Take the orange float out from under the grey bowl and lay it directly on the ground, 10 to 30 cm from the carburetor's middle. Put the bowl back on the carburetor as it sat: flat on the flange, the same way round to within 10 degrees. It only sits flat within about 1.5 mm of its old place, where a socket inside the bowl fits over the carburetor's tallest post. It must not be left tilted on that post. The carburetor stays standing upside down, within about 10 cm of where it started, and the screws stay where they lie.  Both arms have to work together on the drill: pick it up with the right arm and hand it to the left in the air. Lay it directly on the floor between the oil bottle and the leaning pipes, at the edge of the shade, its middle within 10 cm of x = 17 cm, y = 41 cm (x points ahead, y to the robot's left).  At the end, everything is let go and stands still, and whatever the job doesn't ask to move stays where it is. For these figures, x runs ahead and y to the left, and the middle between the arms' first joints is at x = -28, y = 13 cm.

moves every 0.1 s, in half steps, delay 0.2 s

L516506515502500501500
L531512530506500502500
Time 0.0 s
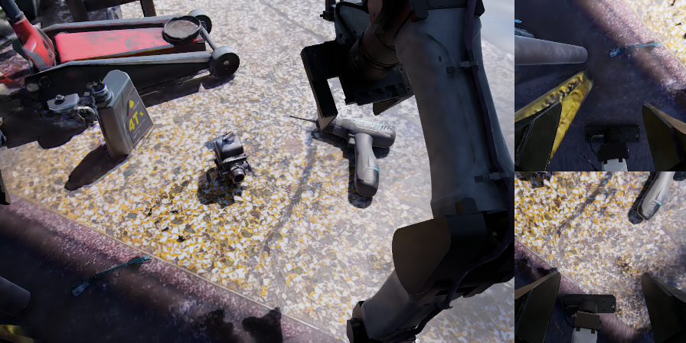C550 R535608368485587546595499533087 L406609326487588546595498530087

L548520547509498504500
L553518556515494506500
L551510560520490508500
L529494544520488508500
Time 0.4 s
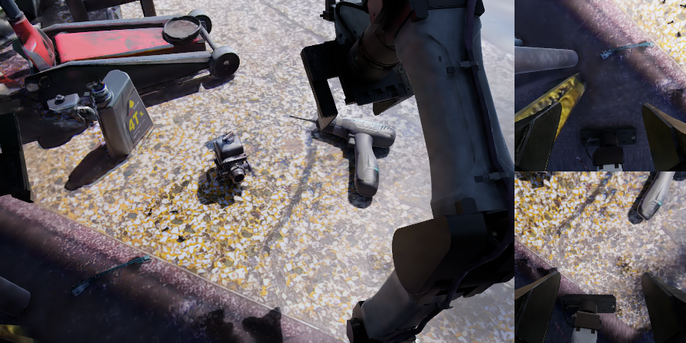C550 R535608368485587546595499533087 L414615332490589545597498525087

L527494545521486506500
L531498551521486506500
L548508558521488506500
L537502547519490506500
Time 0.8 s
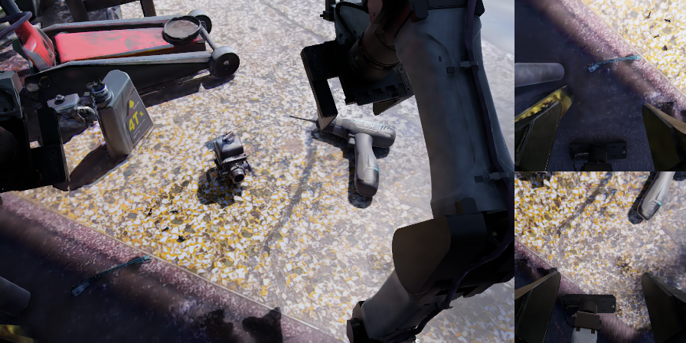C550 R535608368485587546595499533087 L421617339488586550596499526087

L533500552519486506500
L532502559521486506500
L544510567521488506500
L535514557515490506500
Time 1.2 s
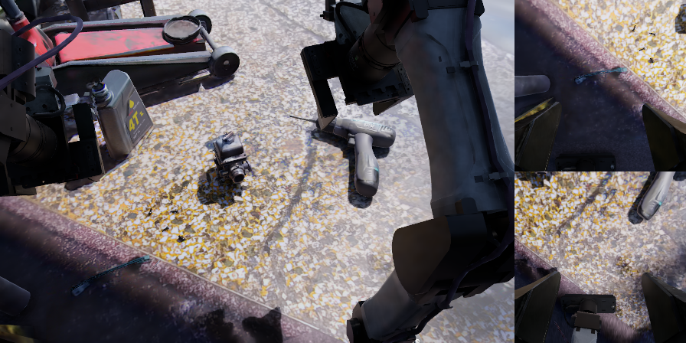C550 R535608368485587546595499533087 L430619346485582556596499527087

L532516560515486506500
L535514564517486505500
L547518571519488506500
L535514557516490504500
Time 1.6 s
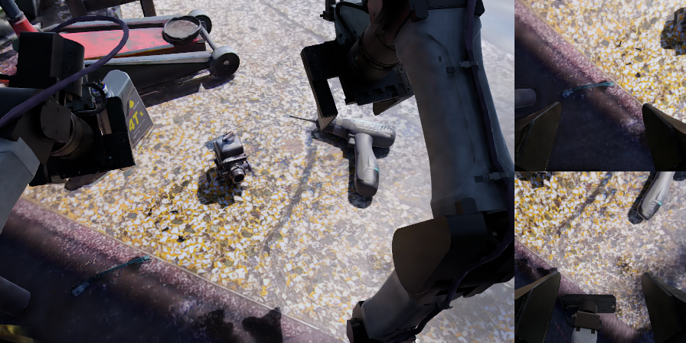C550 R535608368485587546595499533087 L438623354483578560596500527087

L534514559517488505500
L537512563517488505500
L549518570519488506500
L539514559516490504500
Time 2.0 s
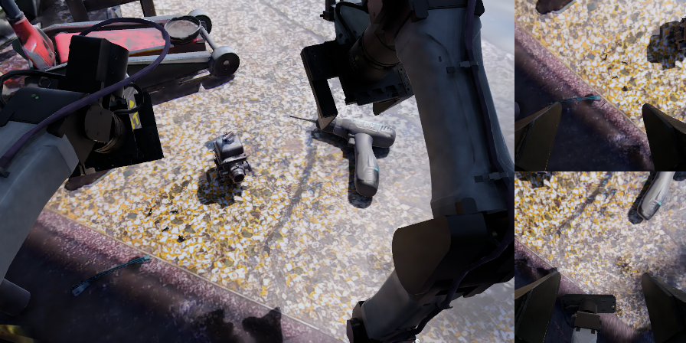C550 R535608368485587546595499533087 L445627362482575564596500528087

L535508562517488505500
L538502565522488505500
L550502574524490505500
L543492565523490503500
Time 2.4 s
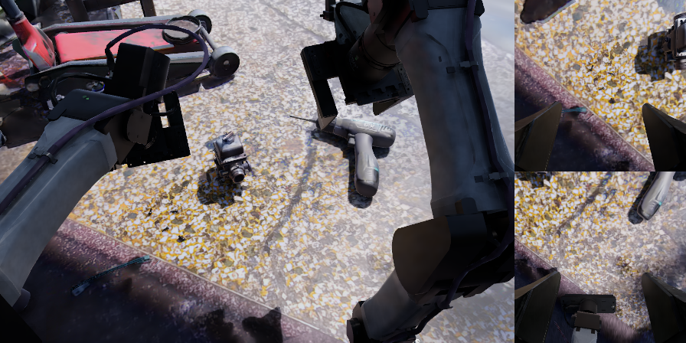C550 R535608368485587546595499533087 L453633369479573565596502529087

L541484569525490502500
L542482573527488502500
L553488582527490502500
L544490567523492503500
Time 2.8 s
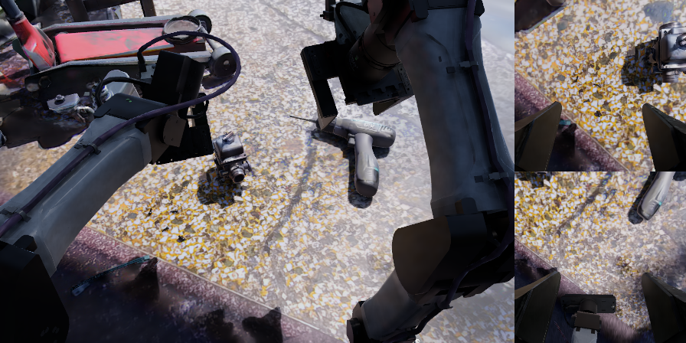C550 R535608368485587546595499533087 L461637377477569569596503529087

L543492565523490503500
L544490567523490501500
L554492578525490502500
L543492563522492500500
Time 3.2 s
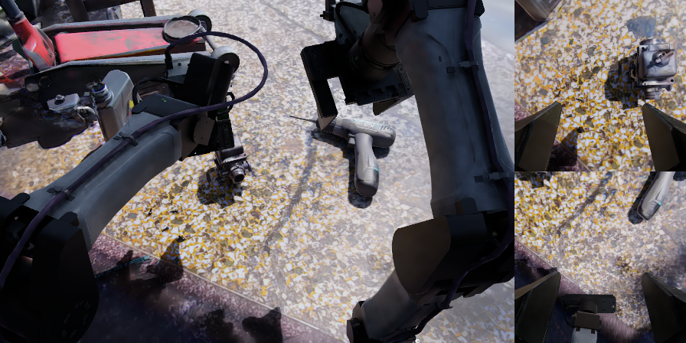C550 R535608368485587546595499533087 L469641386475564573596503529087

L538500556519492501500
L533500552519490501500
L534498555520490499500
L534502548517492500500
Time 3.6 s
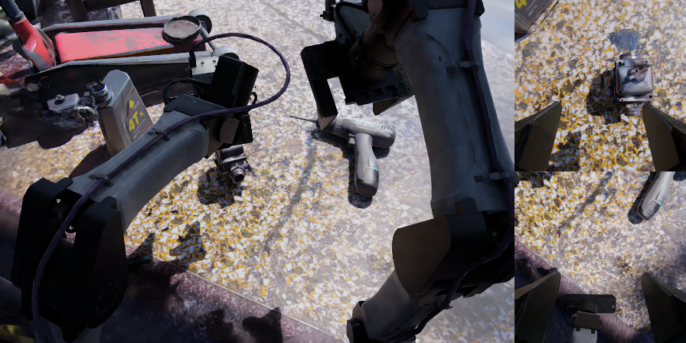C550 R535608368485587546595499533087 L476645393474560575595503530087

L527498539515492500500
L517488533515492500500
L512486529513492499500
L511488526513492499500
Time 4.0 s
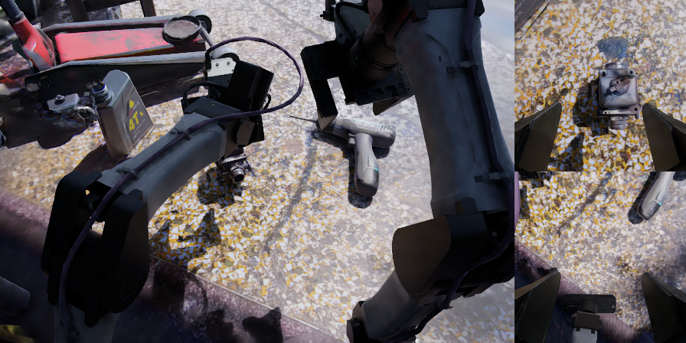C550 R535608368485587546595499533087 L481649398474558577595504530087

L513492527512492498500
L514498523512494498500
L514498523512494498500
L512496522512494498500
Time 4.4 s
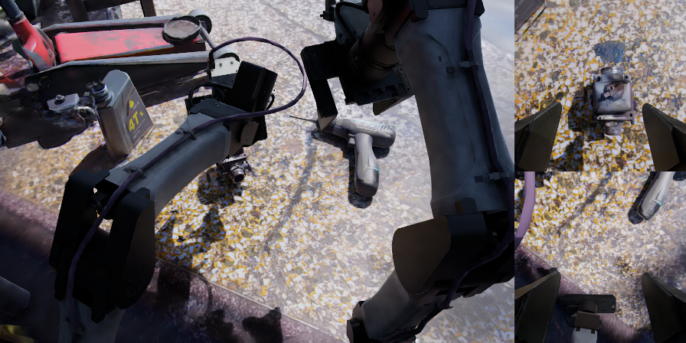C550 R535608368485587546595499533087 L482650400473557577595503531087

L511496522509494499500
L508492518509494499500
L507486516509494499500
L505484513509494499500
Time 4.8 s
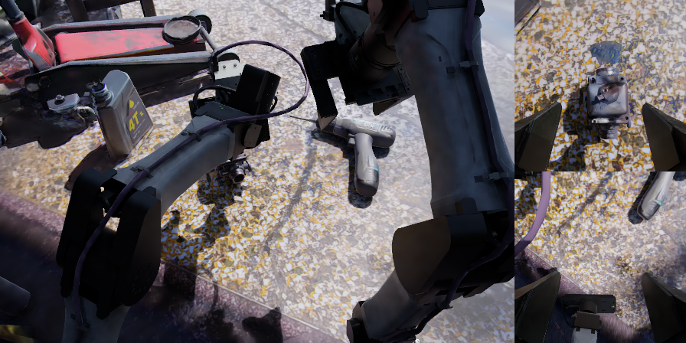C550 R535608368485587546595499533087 L483652401473557578595503531087

L505482513509494499500
L505484513509494499500
L503488510507494499500
L500494504504496500500
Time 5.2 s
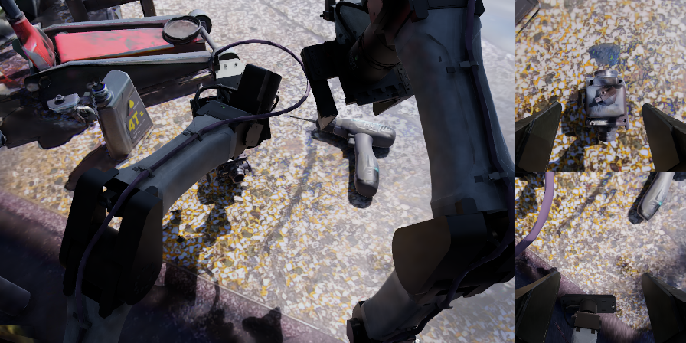C550 R535608368485587546595499533087 L484650402473555579595502532087

L498500504
hold
hold
hold
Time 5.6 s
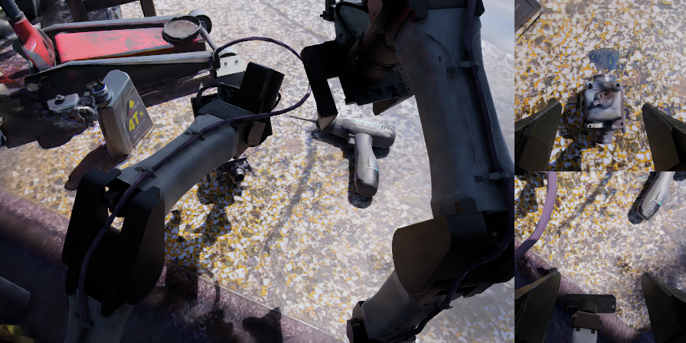C550 R535608368485587546595499533087 L484650402471554579594502533087

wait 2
L502512501
L501528503
L499540502
L498552499
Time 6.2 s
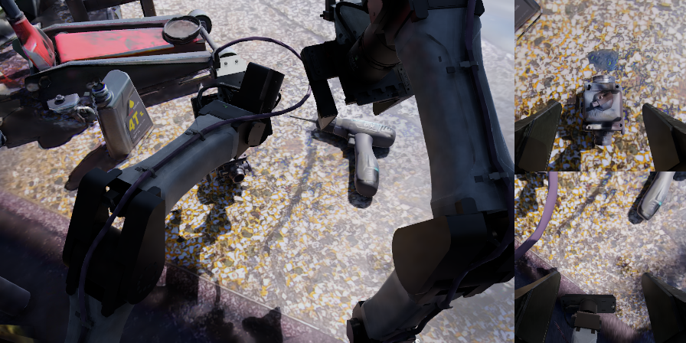C550 R535608368485587546595499533087 L484649403471553580594500534087

L496558494495500502500
L494556493495500502500
L494542493495500502500
L494536493
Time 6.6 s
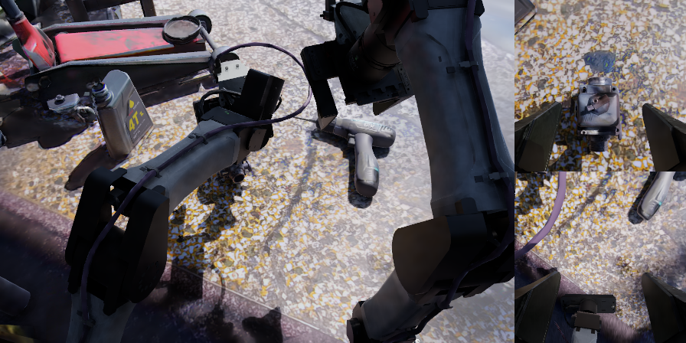C550 R535608368485587546595499533087 L484654404472552580594499534087

L494536493
L492542493495500502500
L493548491492500503500
L491546490492500503500
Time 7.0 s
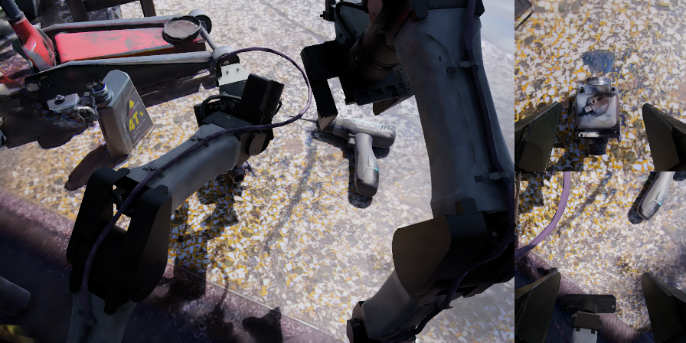C550 R535608368485587546595499533087 L485655405472551581594498534087

L491540490492500503500
L491532490492500503500
L491528490494500504500
L491528490494500504500
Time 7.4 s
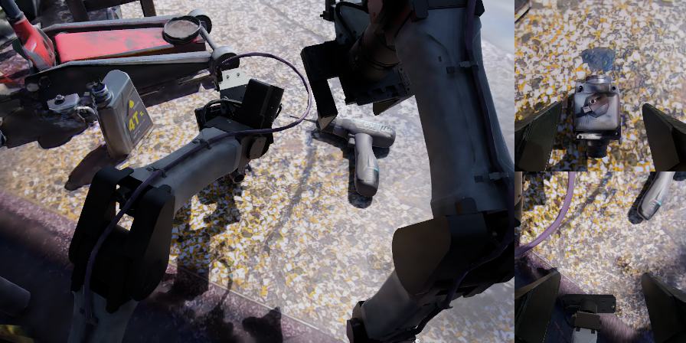C550 R535608368485587546595499533087 L485657405472552581594499534087

L491528490494500504500
L491522490494500504500
L494514493
L495506496
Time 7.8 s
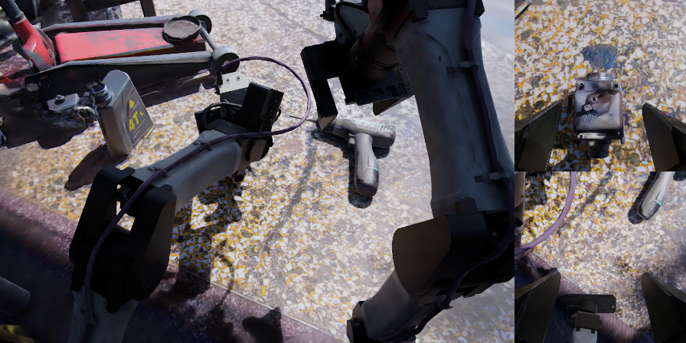C550 R535608368485587546595499533087 L484660404471553580594500534087

L496504498
hold
hold
hold
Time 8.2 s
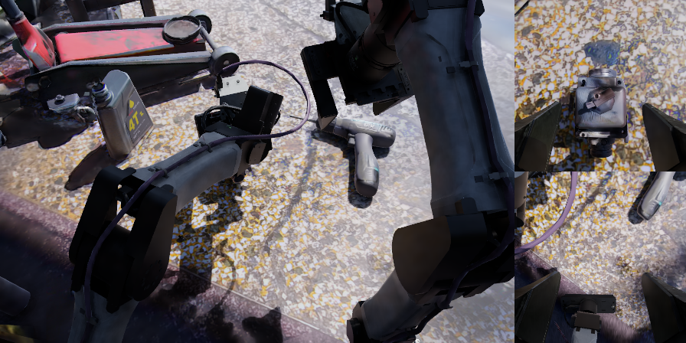C550 R535608368485587546595499533087 L484661403471553579594501534087

L500498500500500500460
L500498500500500500460
L500500500500500500460
L500498500500500500460
L500498500500500500460
